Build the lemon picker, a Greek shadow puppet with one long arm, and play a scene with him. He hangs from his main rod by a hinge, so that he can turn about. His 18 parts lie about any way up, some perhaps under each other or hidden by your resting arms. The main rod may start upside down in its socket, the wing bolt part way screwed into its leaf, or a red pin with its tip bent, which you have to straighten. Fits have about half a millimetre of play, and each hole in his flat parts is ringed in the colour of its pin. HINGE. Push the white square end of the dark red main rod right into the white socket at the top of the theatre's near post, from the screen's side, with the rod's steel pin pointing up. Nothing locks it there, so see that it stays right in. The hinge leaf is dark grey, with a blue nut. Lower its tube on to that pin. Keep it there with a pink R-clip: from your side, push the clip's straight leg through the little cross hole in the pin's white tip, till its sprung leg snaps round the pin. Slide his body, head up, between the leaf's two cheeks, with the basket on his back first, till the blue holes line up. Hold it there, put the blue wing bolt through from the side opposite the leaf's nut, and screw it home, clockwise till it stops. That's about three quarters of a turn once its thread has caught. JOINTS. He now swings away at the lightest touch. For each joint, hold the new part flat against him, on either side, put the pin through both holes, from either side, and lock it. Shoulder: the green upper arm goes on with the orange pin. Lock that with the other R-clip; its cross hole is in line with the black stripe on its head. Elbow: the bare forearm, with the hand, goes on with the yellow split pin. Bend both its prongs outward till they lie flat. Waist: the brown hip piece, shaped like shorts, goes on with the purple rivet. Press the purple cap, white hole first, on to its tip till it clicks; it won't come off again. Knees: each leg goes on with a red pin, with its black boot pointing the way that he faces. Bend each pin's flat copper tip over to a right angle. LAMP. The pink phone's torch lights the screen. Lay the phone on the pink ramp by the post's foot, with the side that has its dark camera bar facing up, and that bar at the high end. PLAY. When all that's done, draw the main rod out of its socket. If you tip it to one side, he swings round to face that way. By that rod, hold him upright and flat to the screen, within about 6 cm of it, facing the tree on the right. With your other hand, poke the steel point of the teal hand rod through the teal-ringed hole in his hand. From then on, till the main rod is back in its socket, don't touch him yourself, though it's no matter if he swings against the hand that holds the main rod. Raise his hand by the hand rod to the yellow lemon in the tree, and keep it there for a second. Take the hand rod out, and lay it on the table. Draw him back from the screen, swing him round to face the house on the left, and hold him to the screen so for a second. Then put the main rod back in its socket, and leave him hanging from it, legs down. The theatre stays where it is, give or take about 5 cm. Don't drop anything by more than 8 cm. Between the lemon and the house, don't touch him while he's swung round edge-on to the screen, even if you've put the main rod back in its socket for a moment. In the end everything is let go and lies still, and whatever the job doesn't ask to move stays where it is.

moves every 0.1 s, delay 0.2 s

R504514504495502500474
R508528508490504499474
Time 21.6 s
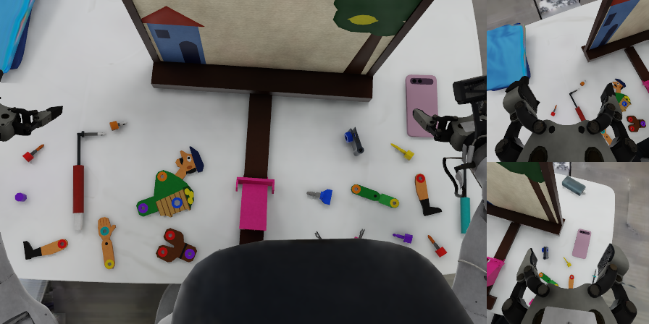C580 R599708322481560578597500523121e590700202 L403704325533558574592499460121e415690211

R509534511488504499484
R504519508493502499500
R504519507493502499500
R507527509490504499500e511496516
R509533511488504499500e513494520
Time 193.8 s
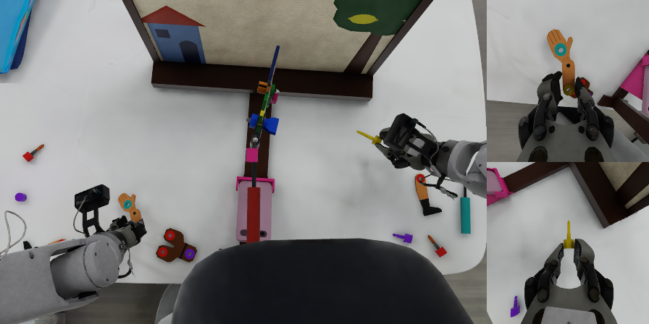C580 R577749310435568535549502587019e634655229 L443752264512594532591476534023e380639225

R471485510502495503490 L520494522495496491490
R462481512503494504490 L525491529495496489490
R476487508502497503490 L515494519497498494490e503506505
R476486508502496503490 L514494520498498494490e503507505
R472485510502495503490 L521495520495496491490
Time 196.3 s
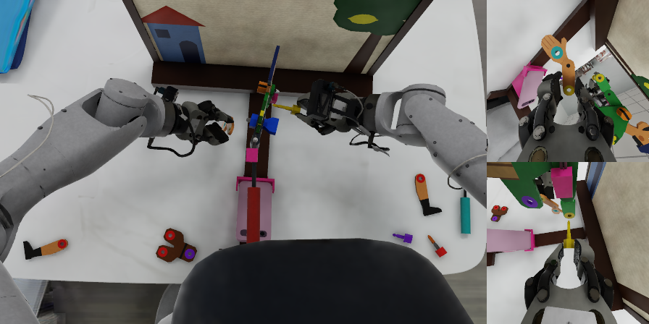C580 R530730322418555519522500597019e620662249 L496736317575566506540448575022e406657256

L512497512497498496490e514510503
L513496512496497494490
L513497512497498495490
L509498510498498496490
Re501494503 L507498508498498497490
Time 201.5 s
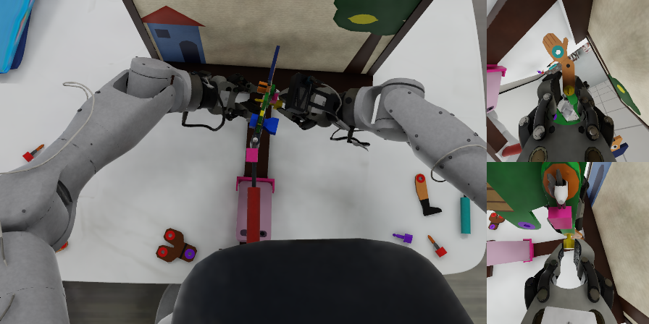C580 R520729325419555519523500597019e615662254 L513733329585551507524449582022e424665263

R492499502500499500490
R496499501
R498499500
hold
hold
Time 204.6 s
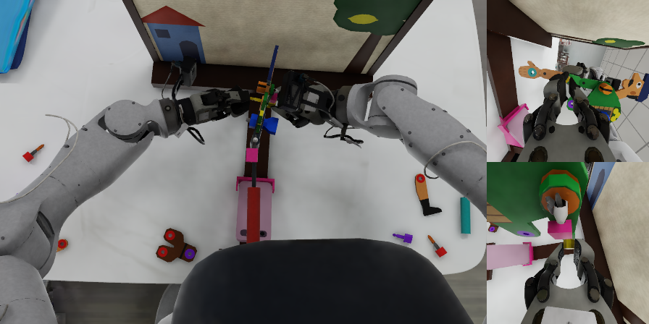C580 R517729326419555519523500597019e613663255 L506726330593517532511402518000e415672252

L500512499
L503509498
L505506498
L507500497
L506496497
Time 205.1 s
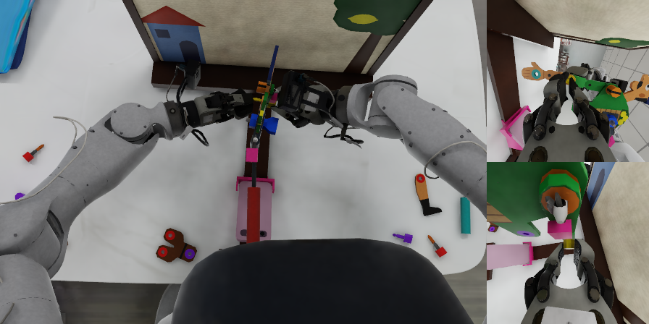C580 R517729326419555519523500597019e613663255 L507729330593516532511402518000e417674252

L504496497501501500514
L502498499501501500510
L500500500500500500515
L501500500500500500509
L502500499500500500508
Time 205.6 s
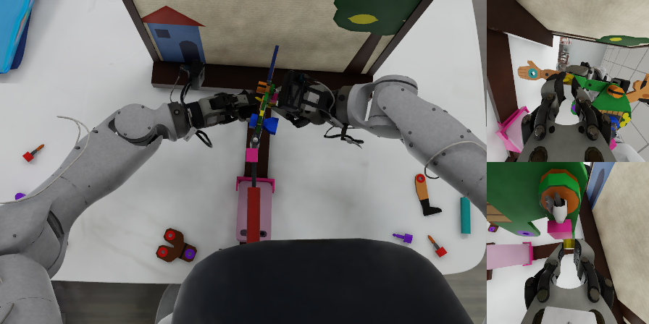C580 R518729326419555519523500597019e613663255 L509728329593516532511402518011e417674252

L503500499
L505500498
L506501498
L507501497500501500505
L507501497500501500505
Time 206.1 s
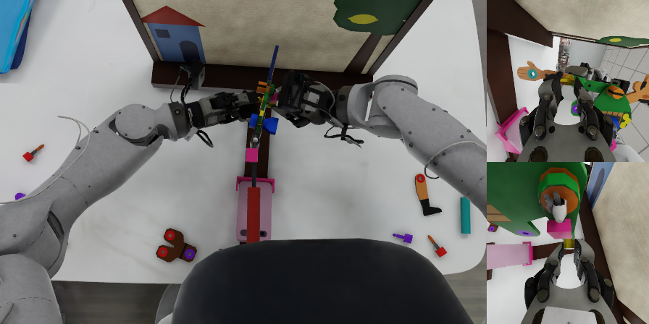C580 R518729326419555519523500597019e613663255 L510728329593516532511402517019e418674252

L507501497
L507501496
L505500497
L505500496
L504500496
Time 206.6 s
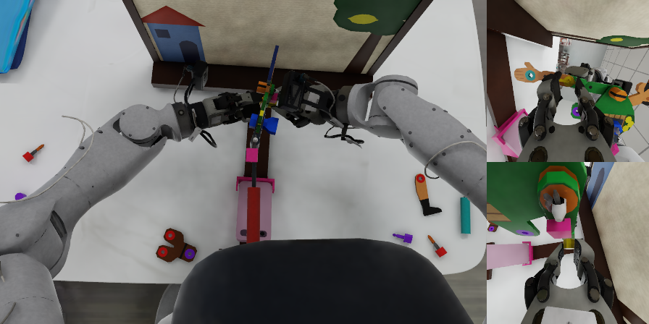C580 R518729326419556519523500597019e613663255 L512729329593517532511402517023e418674252

L504500496
L504500496
L504500496
L504500497
L504500497
L504500497
L504500497
L504500497
L504500497
L504500497
R499500500500500500514 L498499498
R499500500500500500514 L492499500
R511493497500500500511 L481498495499500501500
R526488495 L469497492499498502500
R534495490 L472500486497496505527
R533505483500501497500 L480503482495494508527
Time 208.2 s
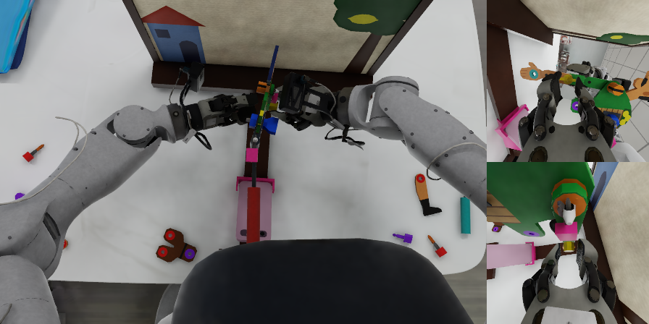C580 R517727324418555518522500598031e614662255 L509728327594517531512402518024e416673251

R532512477499501496500 L485502478495495509517
R522510485499501497500 L490501485497498506500
R522511485 L491501487497497506500
R526512480499501498500 L488505485496495508500e483493484
R532516476498501496500 L487505480496496508500e482492482
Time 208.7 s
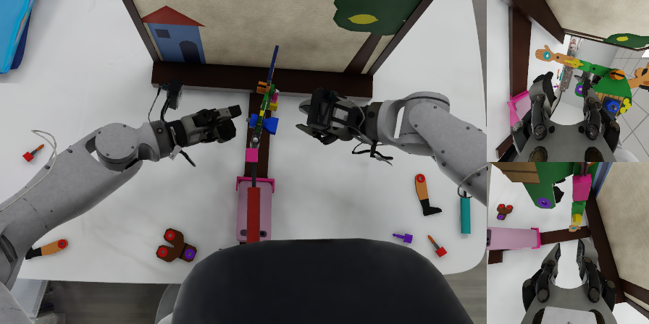C580 R531727316420557519522500598031e624658246 L499729319588531537522406527051e401667243

R523512484499501497500 L491502487497496505500
R522511483499501497500 L491501488497496506500
R526512479499501497500 L490504485496495508500
R531515476499501497500 L489505482495495509500
R524512483 L492504485496497506500
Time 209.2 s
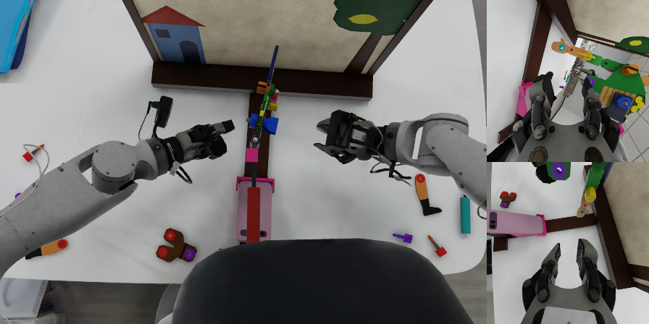C580 R541731308421559518522500597031e630656239 L495731311580544540531411534051e395663238

R523512483499501497500 L493504486497497506500
R526512479499501497500 L490507484496495508500
R531515475498501497500 L491507480495495508500
R524512483499501497500 L493505486496496506500
R523511482499501497500 L494505486496496506500
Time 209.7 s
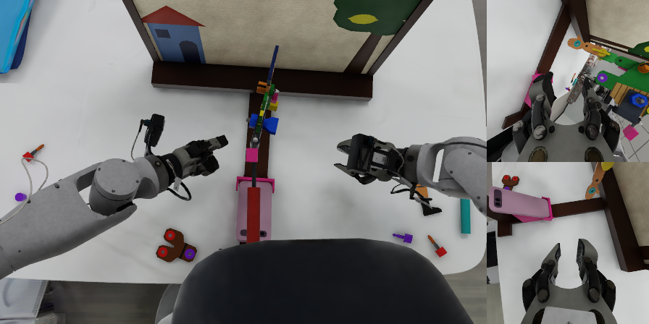C580 R554737297423562518523500597031e635652230 L490734302569559542541420545051e390659233

R525511478499501497500 L491508483496495508500
R531515475498501496500 L492509480495495508500
R523511483 L494506486496497506500
R523511483 L495505486496497506500
R527512478499501497500 L492508484496495508500e500505492
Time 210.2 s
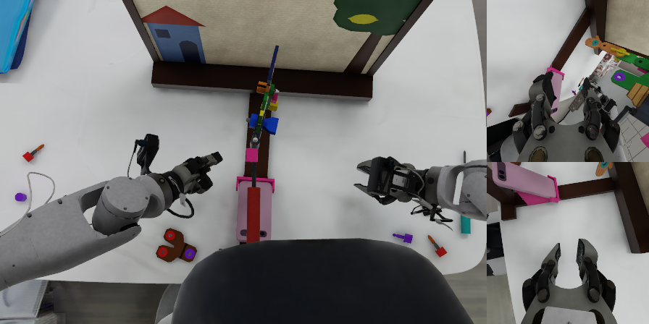C580 R564742287426565517523500597031e638648222 L486737294557571542547430554051e389658231

R533516474498502495500 L493509480495495508500e501507492
R523511482499501497500 L496506487496496505500
R522511482 L497505488497497505500
R527512479499501497500 L493508485496495508500
R533516475498501495500 L494509481495495508500
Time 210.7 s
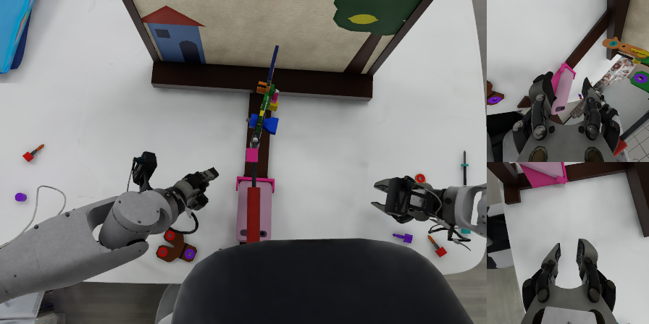C580 R574746278427567517523500597031e640645217 L483741286544580540551441563051e389660228

R524511482499501497500 L497506486497497505500
R524511482499501497500 L497506486497497506500
R528512478499501497500 L494509483495495508500
R533514474498501496500 L496509480494495508500
R525511481499501497500 L497507487496497506500
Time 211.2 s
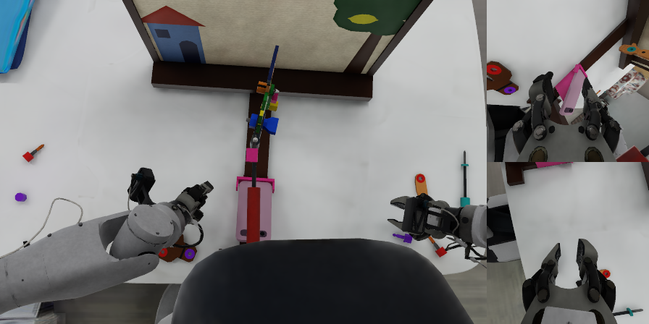C580 R585751268430569517523500597031e641642213 L479745278529588537553453571051e391663228

R524511482499501497500 L497506487497496505500
R527512478499501497500 L493508484496495508500
R532514474498501496500 L495510480495495509500
R524511480498501496500 L498506487497496505500
R513506491 L495509481495495507500
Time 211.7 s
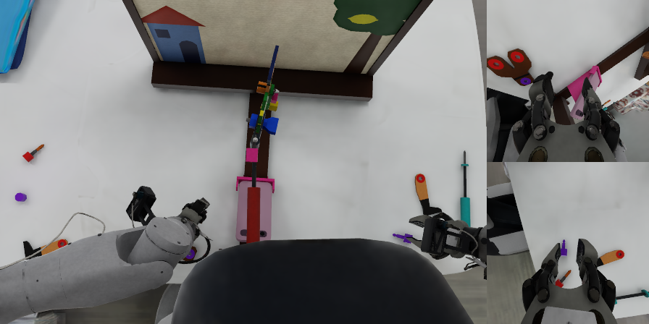C580 R596755260432571517524500597031e642641210 L477749269515594532553465578051e394669227

R505502497 L489514473493493513500
R504501498 L495510481495496508500
R505501498 L496509483495496507500
R504502499 L491510482495494510500e512509505
R504502499 L495509480495495508500e512508507
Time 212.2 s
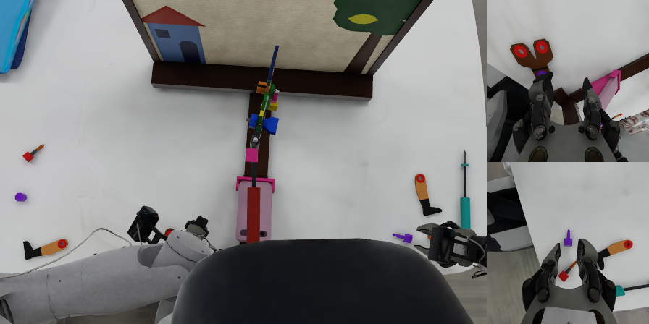C580 R601757255433573516525501597031e642640209 L474753259496597523549482585051e401676226

R503501499 L496505490497498505500
R502501499 L496505493498498504500
R502501499 L494505492498497505500
L493503496499499506500
L494502499499499505500
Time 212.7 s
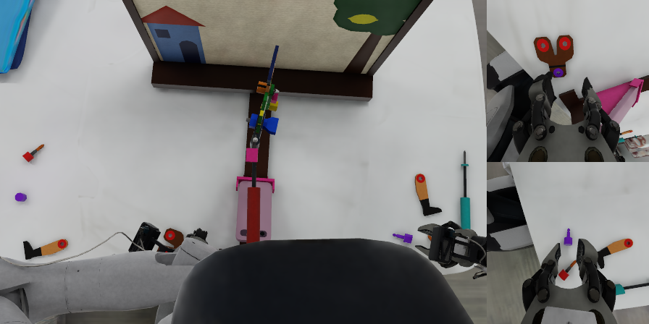C580 R601758255434573516525501597031e642640209 L472757250485598514543494590051e405678232

L495503498499499504500
L495503497499499503500
L496503496499499503500
L496503496499498504500e511492520
L497502499e510491519
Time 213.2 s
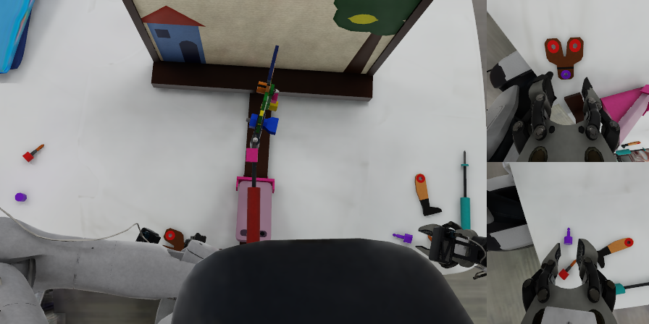C580 R602758255434574516525501597031e642640209 L470758247478597511541499591051e409672247

L498500503
L498500502
hold
hold
hold
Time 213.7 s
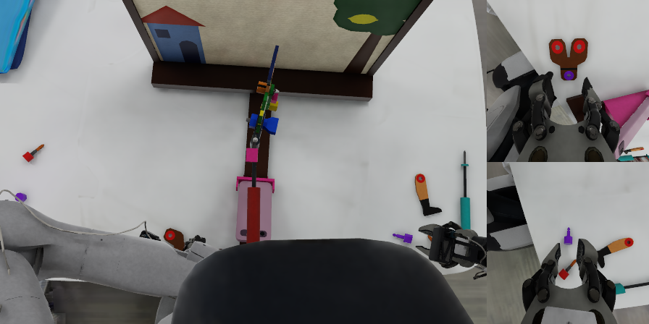C580 R602758255434574516525501597031e642640209 L469759246475596510540501592051e413670252

R496506501501501501500 L498507502
R493511501501502501500 L497513502
R492512499 L496514502
R494510499499502500500 L497511500e507494510
R496506500 L498506500e508491514
R498505500 L499504503
R499506501 L499506502
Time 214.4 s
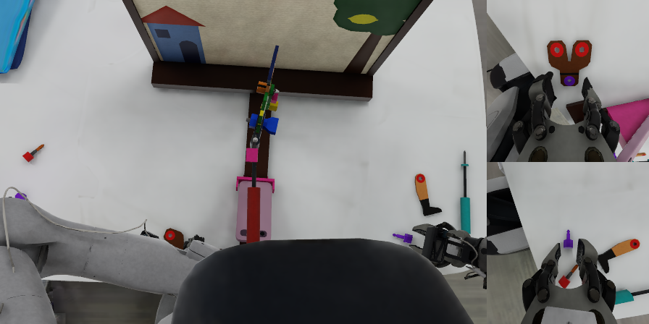C580 R600762255434573519528500596031e641643211 L468764246475596509539501592051e414670253

R499508500 L499507500
R498508500 L499507500e508495509
R498505500 L500505499e509493512
R498503500 L499503503
R499503500 L499503501
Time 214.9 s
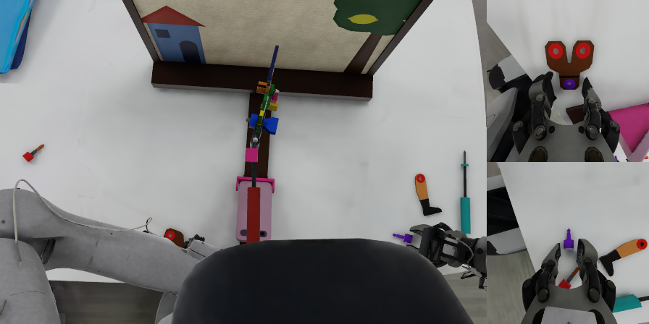C580 R599765255435573519528500596031e641645213 L468767246475596509539501592051e417668257

R499502500500500500469 L499502500500500500460
R499500501500500500469 L500501500500500500460e503497505
R499500501500500501481 L500500500500500500462e503497505
R499500501500500500481 L500500500500500500465
R499500500500500500481 L500500500500500500465
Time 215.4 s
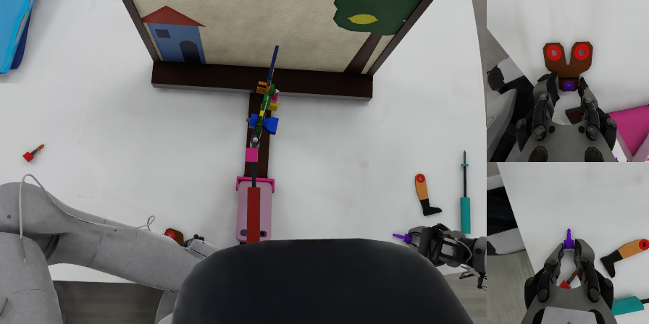C580 R599766255434573519528500596019e641646213 L468767247475596510540501592037e418667259

L500500500500500500465
hold
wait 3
R500485500 L500486501
R500471500 L500471501
R491469512509499498490 L508469513499500491490
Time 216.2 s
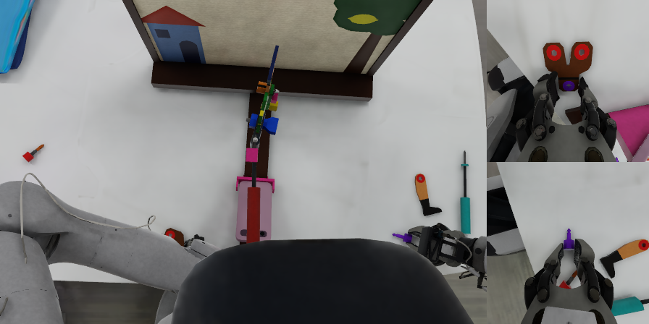C580 R599765255434573519528501596019e641645213 L468767246475596510540501592037e418665259

R480475520517498497490 L514474525498500483490e473464505
R471480520518498498490 L512477533498500483490e470463500
R472484520518498498490 L511479532498501483490
R483490511510498499490 L506488520499499490490
R483492509510498499490 L505487521499499490490
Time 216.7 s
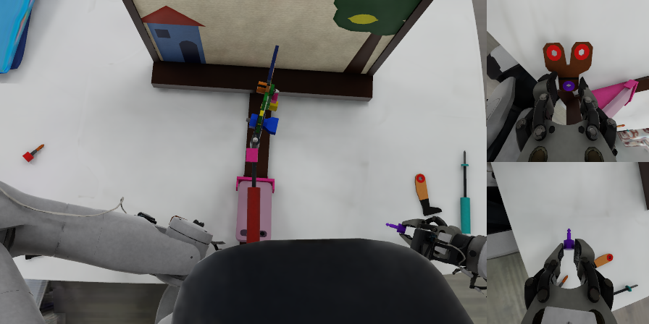C580 R592754261436570531525482595019e642638208 L472755253493600506541497591037e408654260

R478489516515498497490 L511483524497501484490
R481492509509498499490 L504487523500500490490
R480491510510498499490 L504487523500499490490
R477489516516498497490 L511483525497501484490
R479492509510498500490 L504488524499500490490
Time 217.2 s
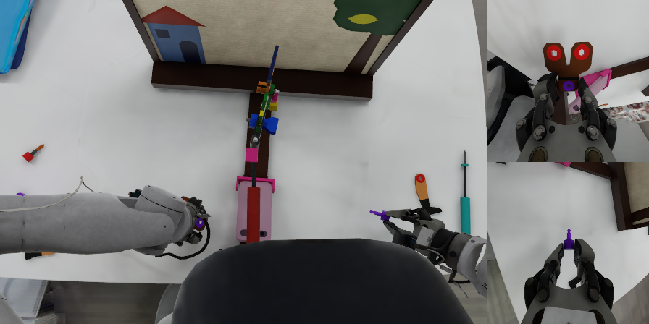C580 R581749269437563545520458588019e642639208 L477748264519598501540491591036e398645255

R480493509510498500490 L504488523499499490490
R476489516516498498490 L510483524497501484490
R480492510510498499490 L503488523500499491490
R480492510509498499490 L504489523499499491490
R477489517515498497490 L512483524497501484490
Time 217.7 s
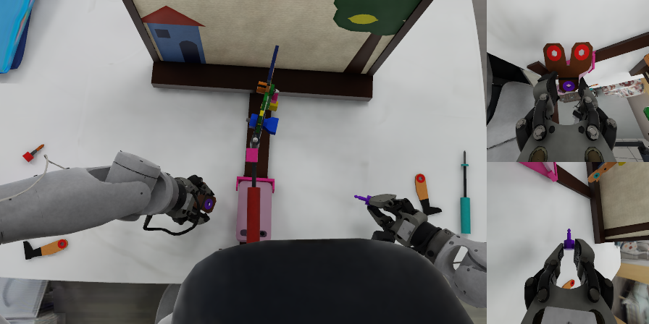C580 R571744276437553557516437576019e641643211 L482741275542591496538486591036e394641251

R479491511510498500490 L504489523500499490490e498504496
R480492510510498500490 L505490521499499490490e500506498
R477489516516498497490 L512486522496501485490
R481493511510499499490 L506491520499500491490
R480493511510498500490 L508492520499500490490
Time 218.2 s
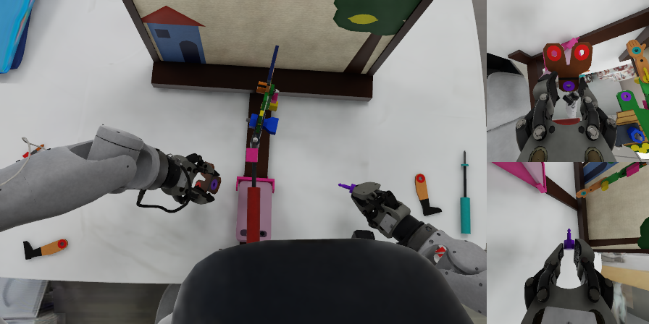C580 R561739283437541566511421560019e640648215 L487734285562578492535482592036e393642251

R477489517516498497490 L514487523497501484490
R482492511510499499490 L507492520498500490490
R481492512510498500490 L509494519498500490490
R478489517516498497490 L516489523497501485490
R482491513511499499490 L510494519499500491490
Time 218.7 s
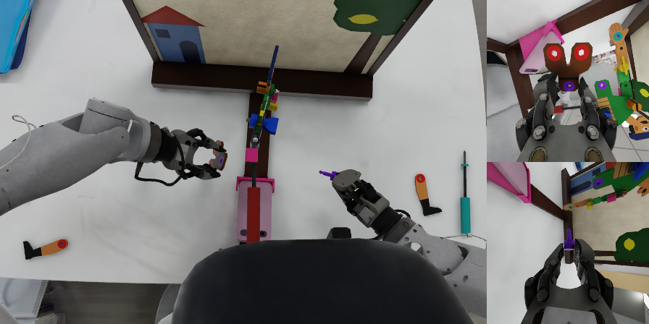C580 R551734289435528571507409542019e637655220 L492729295577562489531478592036e398645254

R481491512510498499490 L511496518498500490490
R477489517516498497490 L518492523497501484490
R482491514511499499490e490517504 L512496519498500490490
R482492513510499500490e490517504 L513498518498500491490
R479490516515498498490 L520495523497501485490
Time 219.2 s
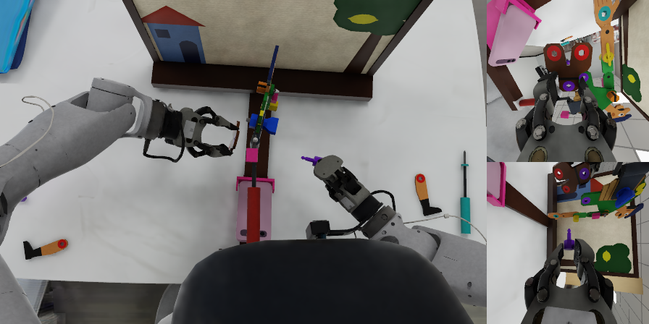C580 R540728297433513573502402519019e632663226 L499725305590542486527475593036e408651261

R482491513511499499490 L516498518498500490490
R484491513510499499490 L505502507
R483490514512498498490 L500501501
R483490515511499499490
R490493510507500500490
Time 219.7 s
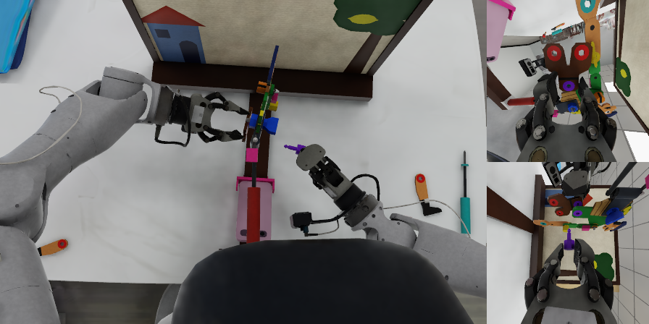C580 R531724302431500572498400498019e627670229 L505723312595528484523474594036e418657265

R492495508506500500490
R492495508506500499490
R492494508505500500490e493509499
R493495508505500500490e494508498
R495498506504500499490
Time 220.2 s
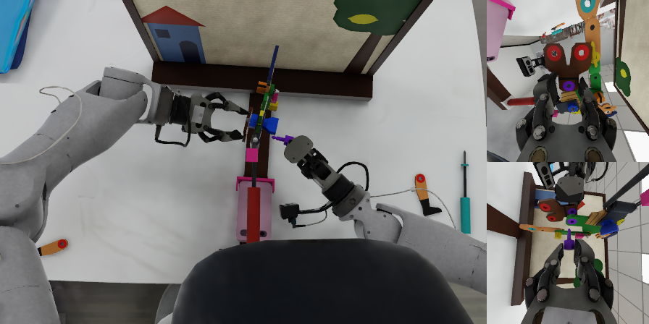C580 R525721306429491570497401485019e622674232 L505723312595528484523474594036e418657265

R495498505504500499490
R496496506504500500490
R495496506504500500490
R497496505
R499497504
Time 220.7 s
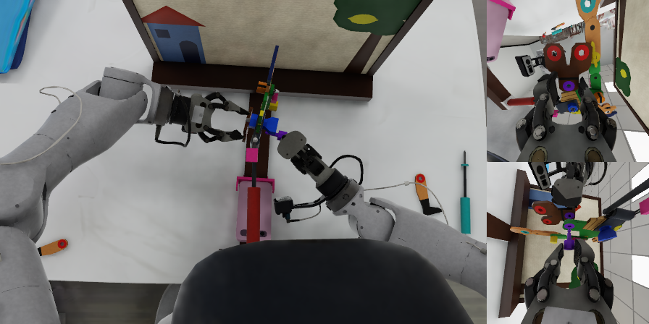C580 R522720308429488569496402479019e620677232 L505723312595528484523474594036e418657265

R501498503
R501498503
R501498503
R502498503
R501499502
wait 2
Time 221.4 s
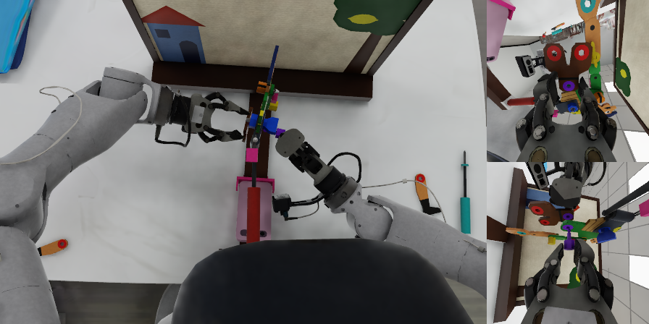C580 R521719309429486569496403476019e619678233 L505723312595528484523474594036e418657265

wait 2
R499501502500499499490 L504500499
R499501503 L508500499501500499490
R498501502499499498490 L509500498
R498501500 L508500497
R499499498 L507500498
R500501498 L505499498
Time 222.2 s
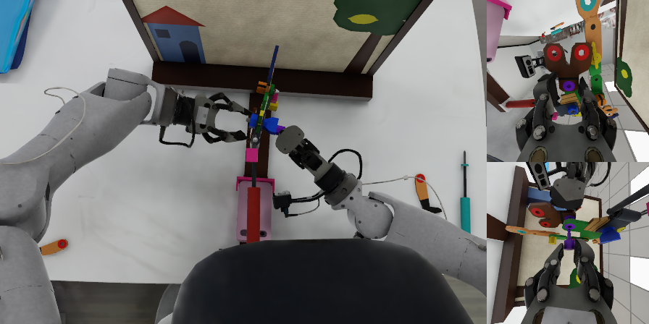C580 R521719310428488568495403477019e619677234 L507724312595527485523473594036e419658265

R499501498 L505499498
L506500498
L505500499
L503499499
hold
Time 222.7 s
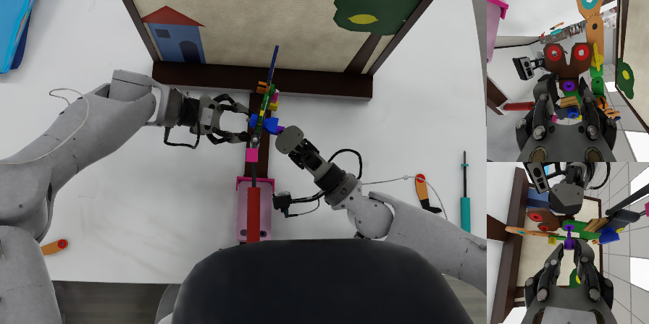C580 R521719310428488568494403477019e619677234 L509724312595527485523473594036e420658265

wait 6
R499500500 L499500500500500499490
R497500501
R495500501
R493500502
R494500502
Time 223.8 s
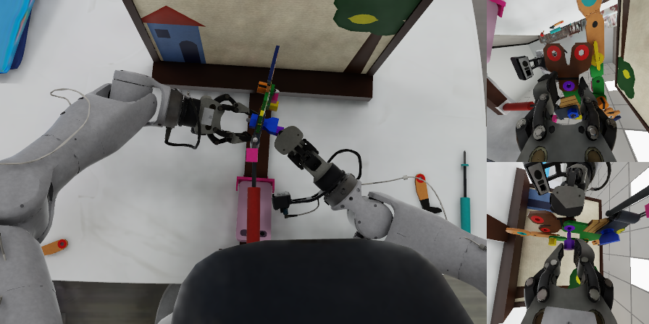C580 R520719310428488568494403477019e619677234 L509723311595526485523473594036e420659265

R494499503
R493500503
R492500502
R492500502
R492499503
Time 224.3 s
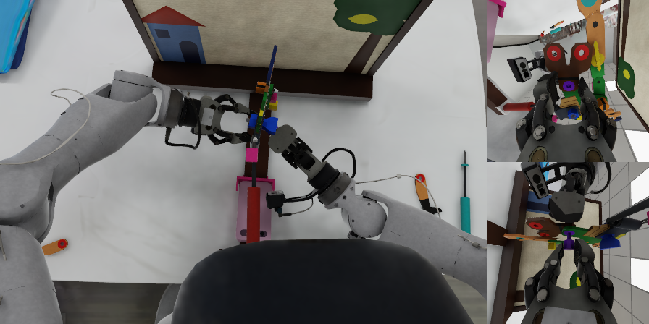C580 R517719311428488568494403477019e617678235 L509724311595526484523473594036e420659265

R494500502
R494500502
R493500502
R495499502
R497499501
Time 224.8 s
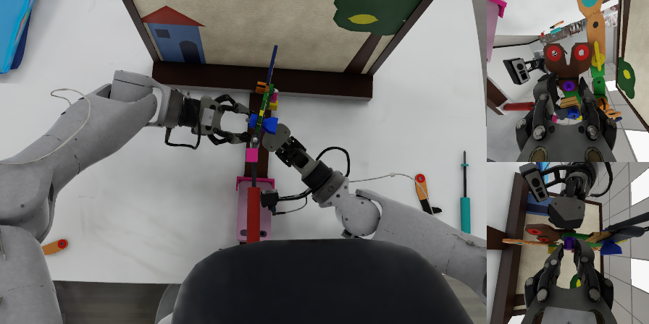C580 R514719311428488568495403477019e615679236 L510724311595526484523473594036e420659265

R499500501
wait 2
L500500500500500500522
L500500500500500500522
L500500500500501500518
hold
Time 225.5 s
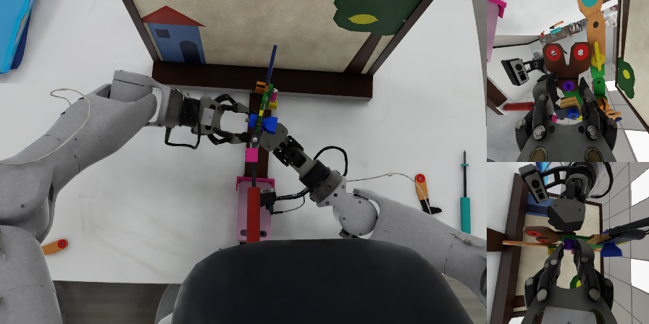C580 R513719312428488568494403477019e614680236 L509724311595526485523473594038e420659265

hold
hold
hold
L487497502
L474494504
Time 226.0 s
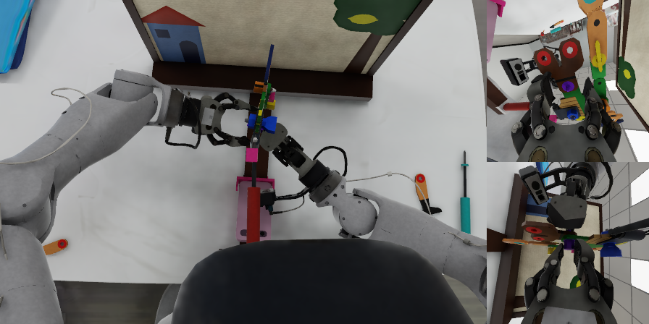C580 R513719312428488568494403477019e614680236 L510723311595526484523473593056e420658265

L466500501502500505479
L465507496504500509479
L465507492504501509487
L465508492504502509500
L466509492504502510500
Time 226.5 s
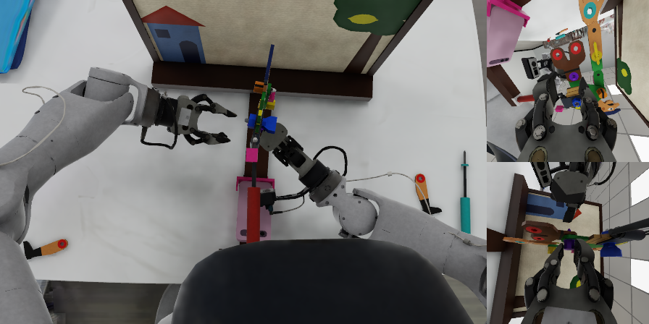C580 R513719312428488568494403477019e614680236 L498724311593533484526472593038e413655263

L466509491504501510500e477492485
L478504494503501506500e484497488
L479504495503501506500
L473507492504501509500
L465508492504501510500
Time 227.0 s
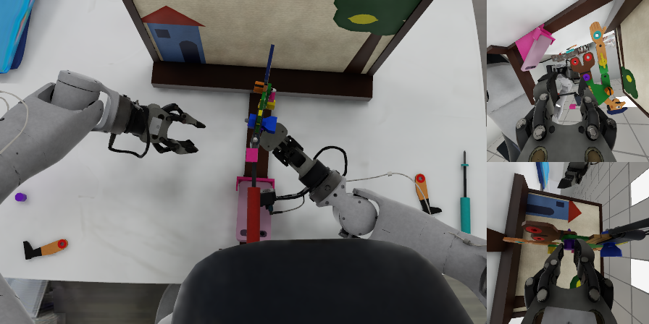C580 R513719312428488568494403477019e614680236 L480729306585550484534471590036e402649257

L478505494502501506500
L479505495503501506500
L472508492504502509500
L465510491504501510500
L478505494503501506500
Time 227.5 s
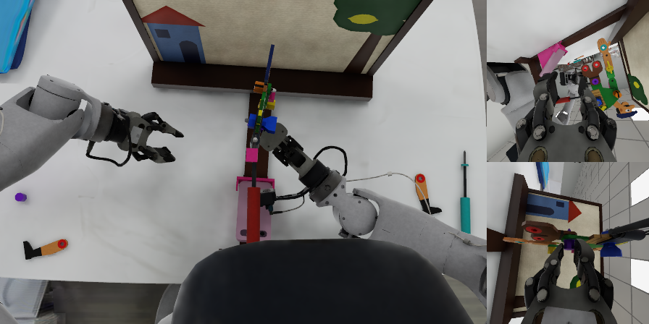C580 R513719312428488568494403477019e614680236 L466732303576563486540471587036e396644253

L478505494503501507500
L472507493504501509500
L465509491504501510500
L478506493502501506500
L479505494502501506500e492500488
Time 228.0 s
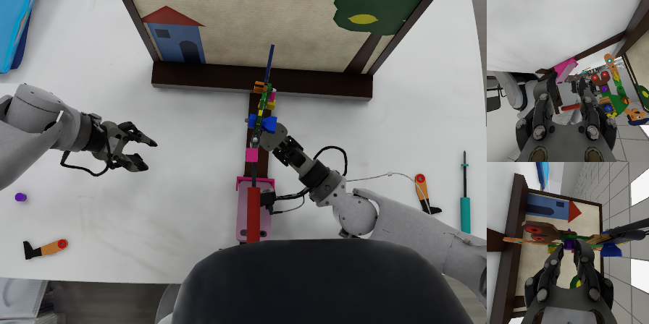C580 R513719312428488568494403477019e614680236 L453736300566574489546472584036e391640247

L472508493504502509500e491499484
L466509492505501510500
L479505494503501506500
L479505494502501506500
L472508493503501509500
